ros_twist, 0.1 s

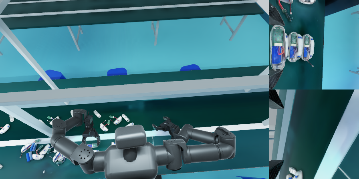R 341 -228 122, 62 36 -70, -50 87 1, 108. L 172 334 79, -72 2 -70, 0 100 2, 96. Camera -124 -33 1388, 54 -2 -84, -6 -100 -2

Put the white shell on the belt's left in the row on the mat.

right_twist: {linear: {x: 0.000, y: 0.000, z: 0.000}, angular: {x: 0.00, y: 0.00, z: 0.00}}
right_gripper: {position: 0.108}
left_twist: {linear: {x: -0.010, y: -0.001, z: -0.009}, angular: {x: 0.02, y: 0.05, z: -0.04}}
left_gripper: {position: 0.081}
